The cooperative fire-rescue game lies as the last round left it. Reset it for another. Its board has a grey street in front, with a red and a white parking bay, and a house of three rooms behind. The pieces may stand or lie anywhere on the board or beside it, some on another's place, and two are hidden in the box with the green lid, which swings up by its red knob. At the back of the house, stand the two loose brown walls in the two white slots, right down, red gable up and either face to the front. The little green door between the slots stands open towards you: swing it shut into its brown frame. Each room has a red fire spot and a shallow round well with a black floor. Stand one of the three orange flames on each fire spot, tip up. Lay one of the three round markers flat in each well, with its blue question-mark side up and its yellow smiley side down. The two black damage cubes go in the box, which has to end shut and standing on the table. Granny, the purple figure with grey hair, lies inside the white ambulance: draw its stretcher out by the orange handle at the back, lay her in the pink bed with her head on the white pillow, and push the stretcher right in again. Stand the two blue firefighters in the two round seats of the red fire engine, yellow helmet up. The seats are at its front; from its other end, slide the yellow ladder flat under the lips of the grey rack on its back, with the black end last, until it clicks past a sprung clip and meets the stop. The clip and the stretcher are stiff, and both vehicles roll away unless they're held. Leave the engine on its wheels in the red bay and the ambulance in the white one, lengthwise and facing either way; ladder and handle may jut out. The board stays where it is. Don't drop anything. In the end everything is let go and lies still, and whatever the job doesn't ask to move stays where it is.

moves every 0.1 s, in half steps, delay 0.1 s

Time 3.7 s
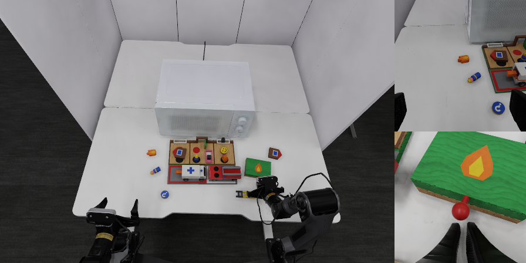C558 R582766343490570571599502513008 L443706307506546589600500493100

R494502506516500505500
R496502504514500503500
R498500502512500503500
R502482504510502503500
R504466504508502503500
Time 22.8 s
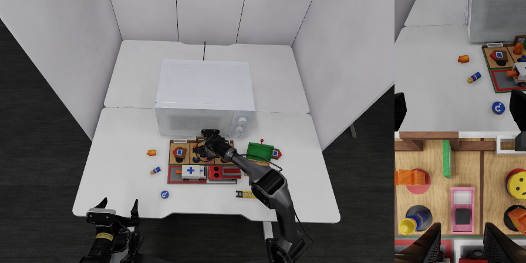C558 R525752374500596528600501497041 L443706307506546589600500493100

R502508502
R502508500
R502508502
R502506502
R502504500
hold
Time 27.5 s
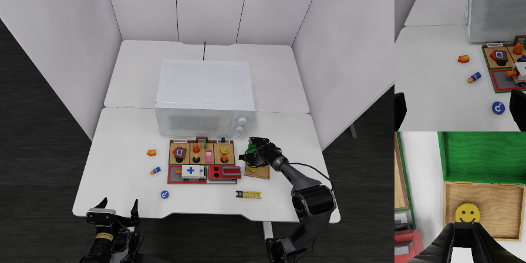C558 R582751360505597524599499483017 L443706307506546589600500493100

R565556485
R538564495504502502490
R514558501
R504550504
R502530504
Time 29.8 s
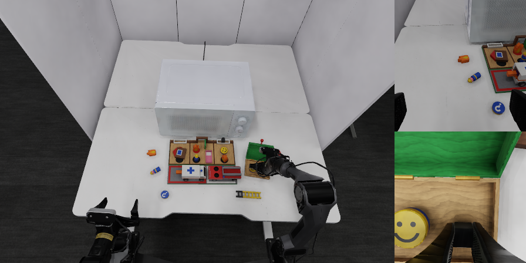C558 R591767358504597526598500482017 L443706307506546589600500493100

R500502500500500500515 L500500500500500500475
R500502500500500500515 L500500500500500500475
R500502498500500500510 L500500500500500500487
hold
hold
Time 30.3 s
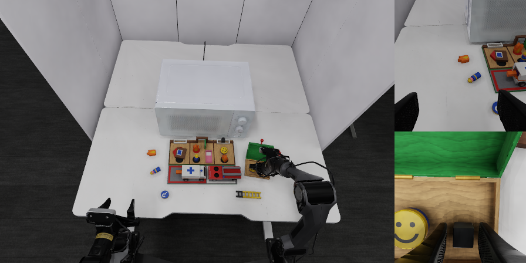C558 R591767358504597526598500482031 L443706307506546589600500493075

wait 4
R498482498 L507508512486504497500
R496466496500498500500 L514514521471506492500
R493434484502494500500 L525526542447508486500
R490410475506490502500 L536534556430506479500
R478394449514478501500 L547544571420496472500
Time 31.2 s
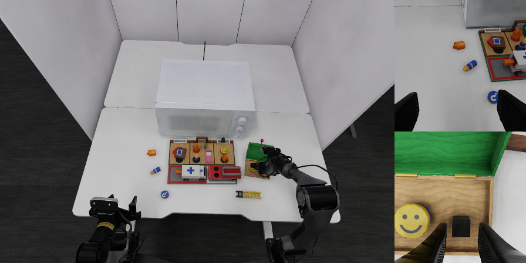C558 R591759357504596528599501483031 L446710313512567574599493490075

R465390422520466501500 L552550579416488470500
R457398407522458500500 L556550586418470470500
R455404405524456500500 L551550595424460473500
R458414413522460500500 L559552596430448471500
R462422420518466501500 L561556598432438471500
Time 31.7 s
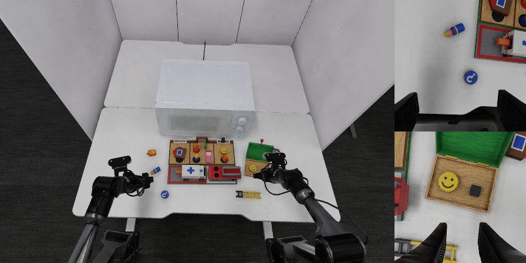C558 R584736341494589546600502509031 L456721332519594528595475520075

R469438434514474501500 L565560602436430472500
R474448442510480501500 L566560606442426474500
R479462455504486502500 L570562609446422478500
R483472463502490500500 L570564611450418479500
R490484477 L572562611457422483500
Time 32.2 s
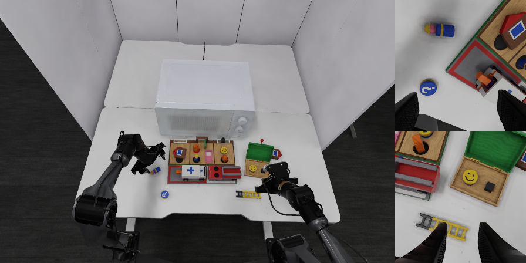C558 R579726331487585552597501522031 L469735357528596502565480574075

R495488488 L572560609461426483500
R498492496 L565554600469440486500
R498494498 L560550588475450488500
R498492498 L551548567479464491500
R498492498 L544546549481472493500
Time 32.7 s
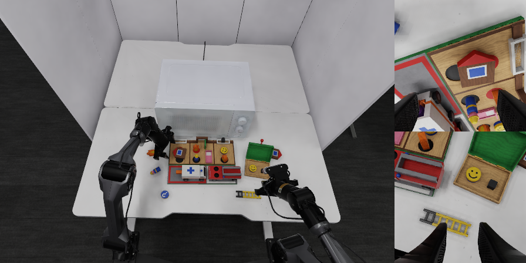C558 R579725329487585552597501523031 L481749379536593497526493596075

R498492498 L532540526484484495500
R498494500 L525536510486492497500
R498496500 L518520499490496497500
L512506493494498498500
L510498493
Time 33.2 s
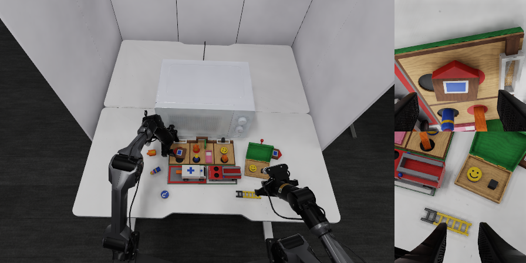C558 R578725329487585552597501524031 L484756383537593494518499598075

L508496493
L508496493
L508496493
L506496494
L504498496
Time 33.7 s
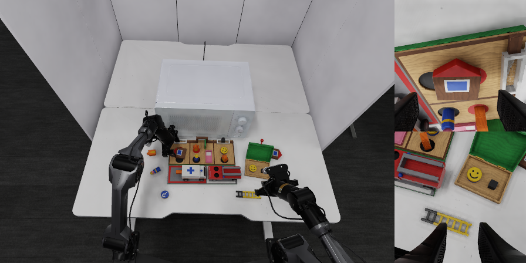C558 R578724329487584552597501524031 L485756382538592493518500598075

hold
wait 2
L504510502
L510522501502502498500
L512536501
L512550503
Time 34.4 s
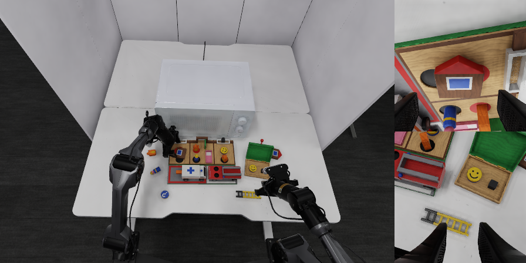C558 R578724329487584552597501524031 L486757382539592492518501598075

L510552501
L506546500
L502530500
L500520500
L498514498
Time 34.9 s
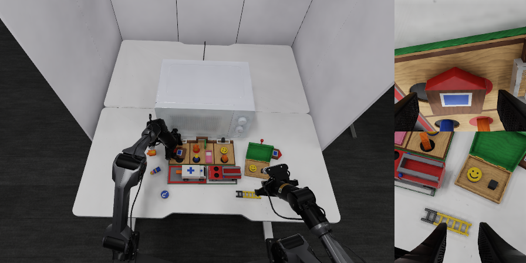C558 R578724329487584552597501524031 L488763382539592493518500598075

L498512498
L498512498
L498512498
L498510498
L500506500
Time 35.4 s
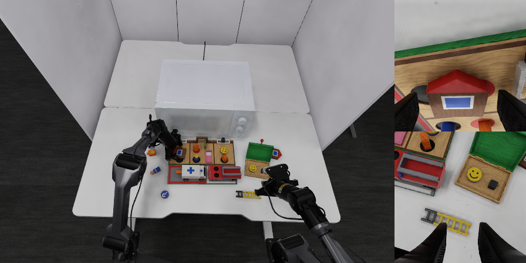C558 R578724329487584552597501524031 L488764381539592493519500598075

hold
hold
hold
hold
L500500500500498500470
L500500500500498500470
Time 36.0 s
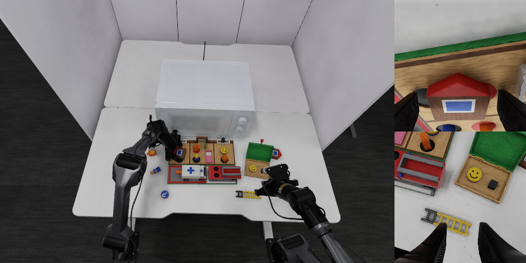C558 R578724329487584552597501524031 L488765381539592492519500598061

L500500500500500500484
L500500500500500500490
L500500500500500500490
L500500500500500500490
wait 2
L500482500504500500490
L498464502508500499490
L500454506526508496490
L501446512546518495490
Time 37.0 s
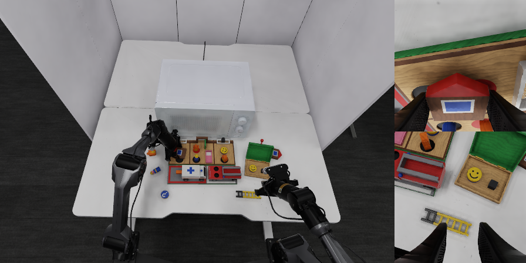C558 R578724329487584552597501524031 L488762381539592495519497598055

L502450524568530499490
L504452530582538504490
L504458536587542514490
L503460540588542522490
L503462542587540534490
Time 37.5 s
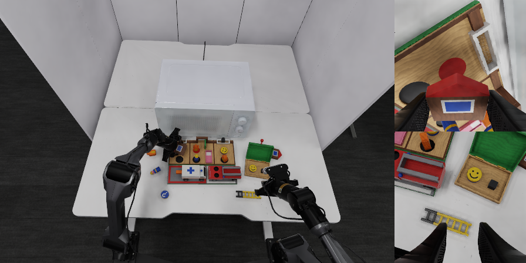C558 R578724329487584552597501524031 L489755385539586531544452576055

L501462542585538542490
L501462540582536550490
L499460540578534557490
L501462538570528557490
L498468530550520549490
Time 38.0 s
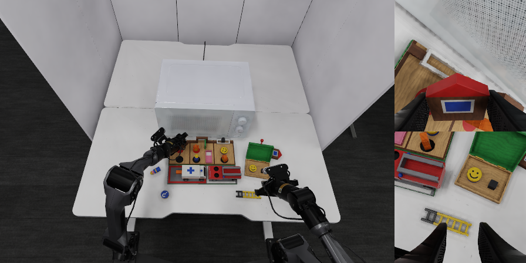C558 R578724329487584552597501524031 L490751391527571565577444529055

L494470528548516553490
L492482525548514563490
L496486526551516575490
L498492522545514577490
L495498518539510571490
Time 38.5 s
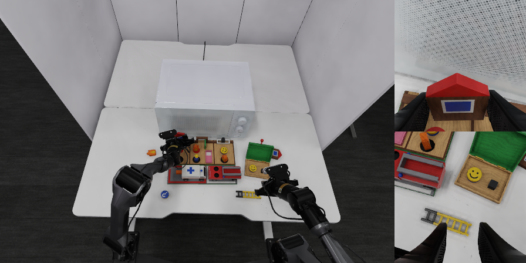C558 R578724329487584552597501524031 L490749396510554583597477504055

L493504517528504556490
L495506514521502545490
L497512514512500527490
L499514514507500514490
L501506512504500506490
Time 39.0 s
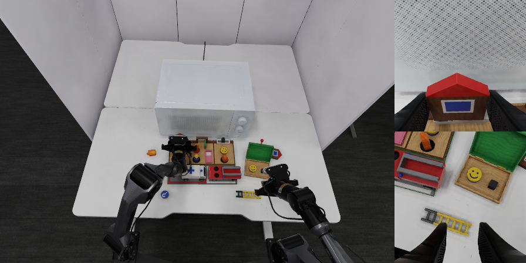C558 R578724329487584552597501524031 L489754397497547588600507499055

L503494510
L503490510
L503490510
L503488510
L503488510
L503490508
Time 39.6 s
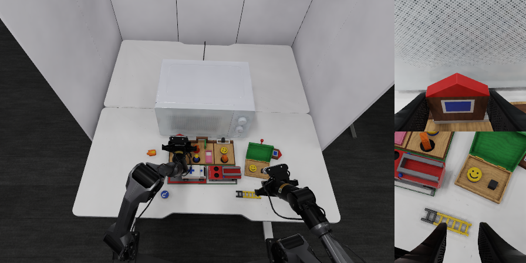C558 R578724329487584552597501524031 L489754397497546589600508500055

L500492506
L500494504
hold
hold
hold
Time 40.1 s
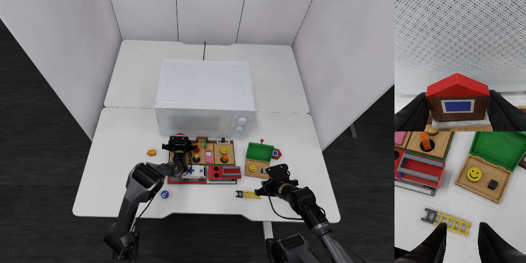C558 R578724329487584552597501524031 L489753398497545589600508499055

hold
L500502502502500498490
L500504502
L502508502
L502512500
L502512498
L502512496
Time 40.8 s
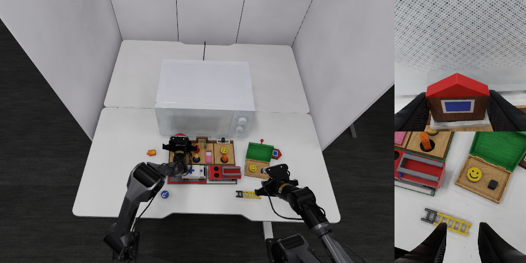C558 R578724329487584552597501524031 L489755398498544590600508499055

L500514494
L499518492
L499516492
L495516492500498496490
L493518492500498494490
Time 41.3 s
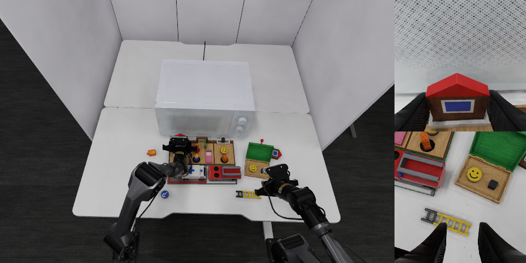C558 R578724329487584552597501524031 L489756399497543590600507499055

L491518493501498492490
L492516495501500492490
L494510496503500492490
L496508498501500492490
L498506498
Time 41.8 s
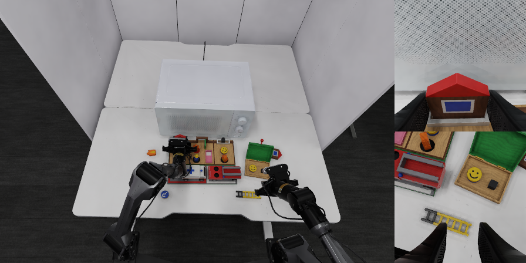C558 R578724329487584552597501524031 L489757399500540591600502499055

L498506496
L498506496
L498506496
L498506496
L498506496
L498506496
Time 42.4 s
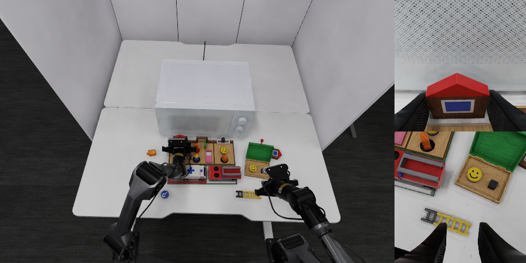C558 R578724329487584552597501524031 L489757399500540592600501500055

L498506496
L498504496
L498504498
hold
hold
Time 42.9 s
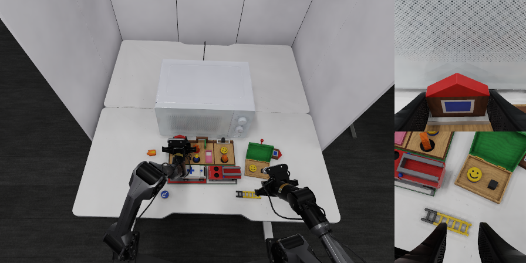C558 R578724329487584552597501524031 L489758398500541591600500500055

hold
L498502500500500502516
L498502500500500502516
L500500500500500502511
hold
hold
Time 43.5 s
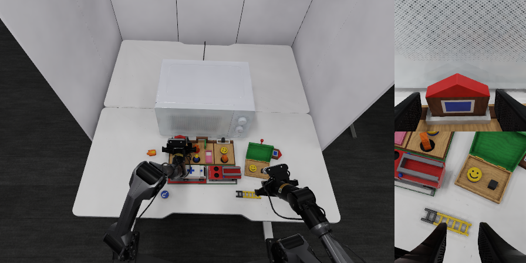C558 R578724329487584552597501524031 L489758398500541591600501500070

hold
hold
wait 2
L499488488
L500476476500502498500
L495460460493502484500
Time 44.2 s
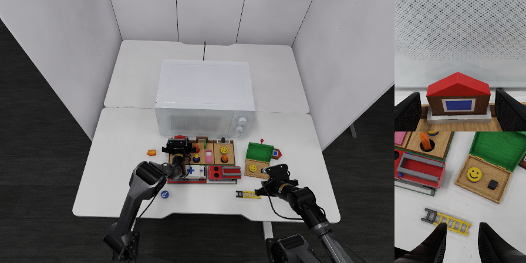C558 R578724329487584552597501524031 L488758397500541591600502499070

L491448453484498469500
L475460458468488448500
L463480464457480435500
L446500476449470427500
L442508480447466426500
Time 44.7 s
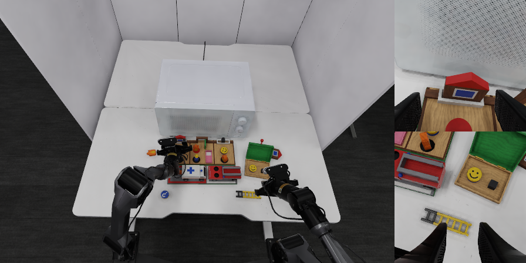C558 R578724329487584552597501524031 L483750390507556582595471511070

L445512482445464426500
L449508482447462426500
L455502485447460428500
L459498489449458427500
L461496489447458430500
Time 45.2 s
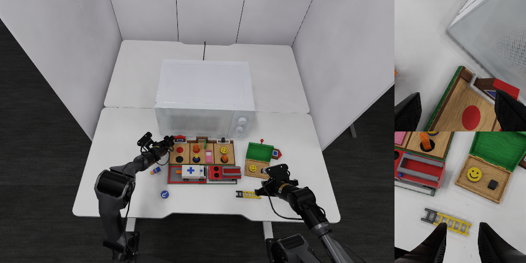C558 R578724329487584552597501524031 L470753387520577560562442554070

L459496489445458432500
L459496487445460434500
L457500483443462434500
L457504481439464434500
L456502479437464432500
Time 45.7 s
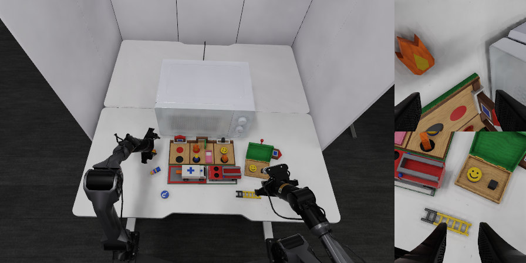C558 R578724329487584552597501524031 L459753385540582540513452587070

L463502481439468436500
L465502482444472440500
L479504485450480449500
L489506489457486457500
L501510492470494470500
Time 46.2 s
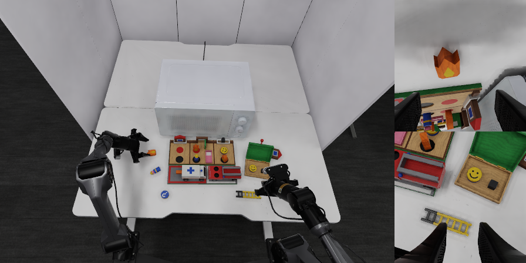C558 R578724329487584552597501524031 L450757383563575521481488598070

L510512493478498477500
L510504495487500487500
L510496497493502490500
L508490497495502492500
L508488497498502494500
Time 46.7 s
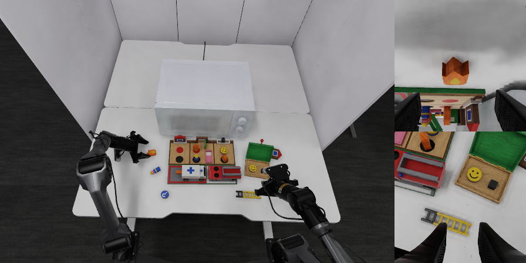C558 R578724329487584552597501524031 L450759383568572516480498598070

L508490497498502494500
L508490495498502494500
L506492498
L504494498
hold
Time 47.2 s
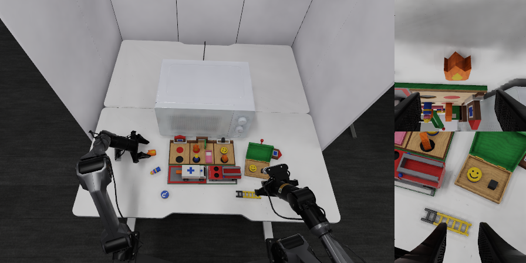C558 R578724329487584552597501524031 L451758383570570514481499598070

hold
hold
hold
L506512502500504500476
L512524503502508500476
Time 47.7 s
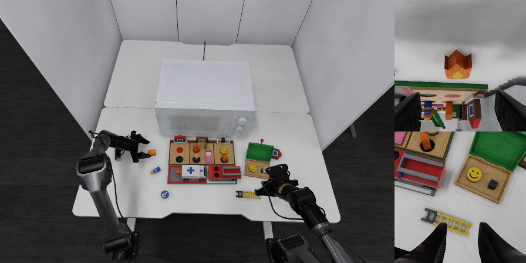C558 R578724329487584552597501524031 L451758383570570514481500598059

L520536505502506500488
L524544504502506502500
L524540506
L521536507
L510524505
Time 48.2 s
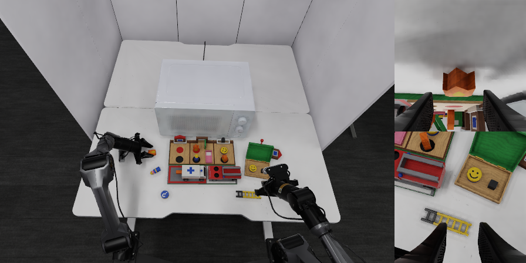C558 R578724329487584552597501524031 L455765383571569512483501599047

L506514504
L502508502
L502506502
L502506502
L502506502
L502506500
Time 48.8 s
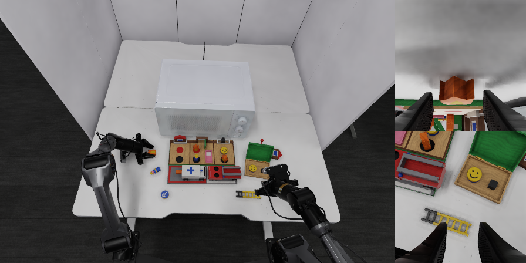C558 R578724329487584552597501524031 L456767384571570512483500599047

L502504500
hold
hold
hold
hold
L500500498500500498470
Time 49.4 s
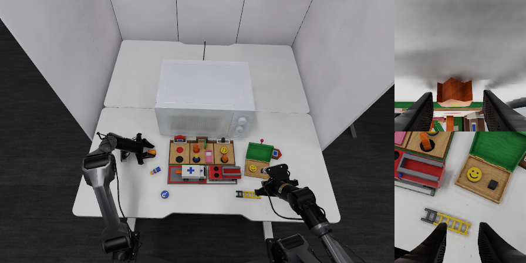C558 R578724329487584552597501524031 L456767384570570513483499599047

L500500498500500498470
L500500498500500500484
L498500498498500500490
L498500498498500500490
L500500498500500500490
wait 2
L500484500502500500490
L500468500506500502490
L504456500517510515490
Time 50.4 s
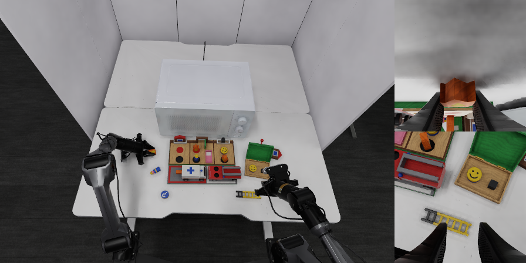C558 R578724329487584552597501524031 L456766383570570513483499599028

L508448503528520530490
L517456507539534545490
L523466508546544557490
L529476508550550561490
L531482510552554561490
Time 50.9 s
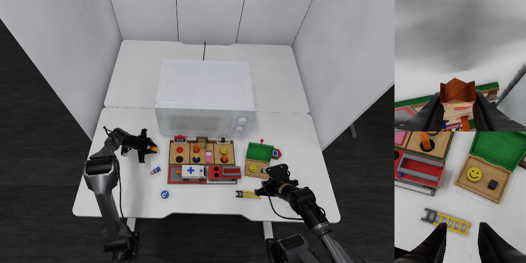C558 R578724329487584552597501524031 L460759383552584517510475596028

L531484512552558559490
L533484514552560557490
L533482516554562554490
L533480518554562554490
L533480518556564552490
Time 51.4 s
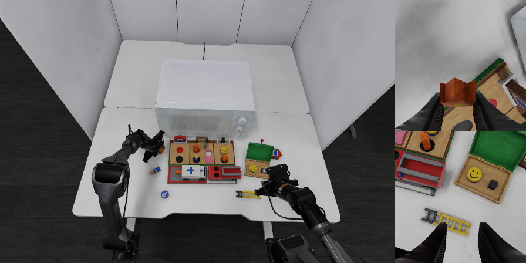C558 R578724329487584552597501524031 L468758383528592528560461570028

L535478520555566548490
L539474519555570546490
L544472521555570544490
L550470521557572540490
L554468520557574536490
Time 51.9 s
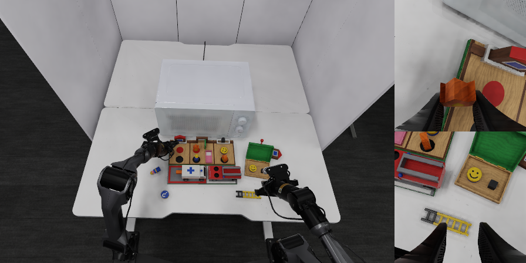C558 R578724329487584552597501524031 L475758383517587547594471519028

L558470520556574532490
L560470520556574530490
L553476518550568525490
L549484517543562519490
L539504511531548512490
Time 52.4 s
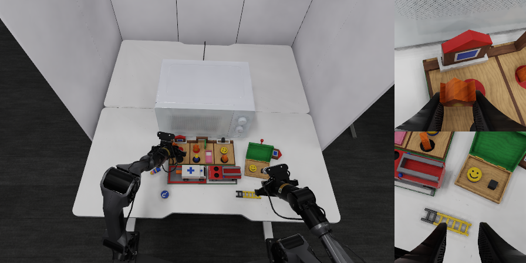C558 R578724329487584552597501524031 L484756385528574562593494465028

L531520510521538509490
L523524508510522505490
L515522507504512504490
L511508509504506500490
L511494511506504498490
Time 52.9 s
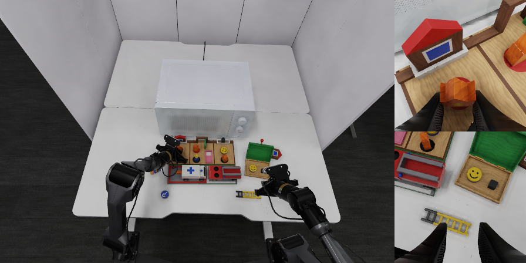C558 R578724329487584552597501524031 L487763384534573559587500451028

L511486513508504495490
L511486513506504496490
L509486513506502498490
L509486513506502498490
L507486512506502498490
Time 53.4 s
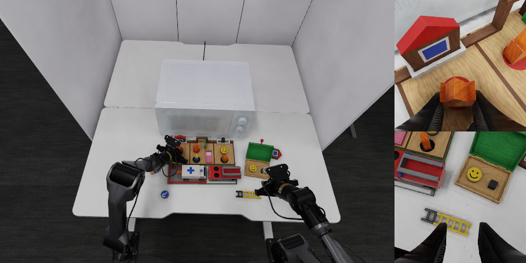C558 R578724329487584552597501524031 L488763385535573559586501449027

L507488510
L502492506
L500496504
hold
hold
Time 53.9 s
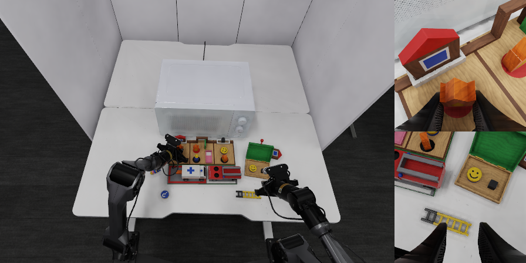C558 R578724329487584552597501524031 L489762386536571561586500449027

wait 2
L500510500
L500518500
L500516500
L498510500
L498504498
L496504498
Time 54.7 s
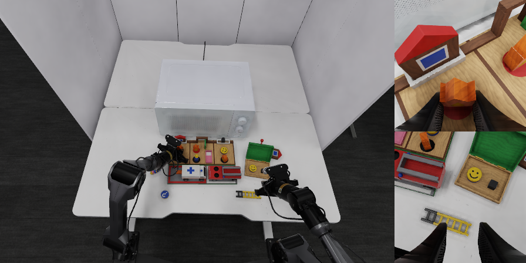C558 R578724329487584552597501524031 L489763386536571561585501448027

L498504498
L498506498
L498504498
L498504498
L498504496
L498504496
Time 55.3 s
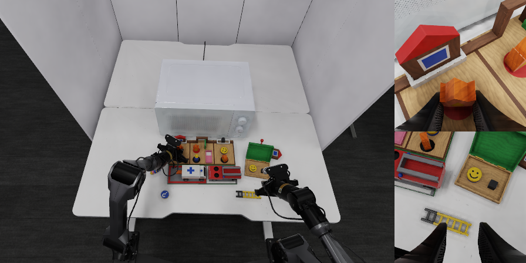C558 R578724329487584552597501524031 L489763387536570561586501449027

L498504496
L498504498
L500504498
L500504498
L500502498
L500502498
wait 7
R500500500500500500540 L500502498500500500516
R500500500500500500540 L498502498500500500516
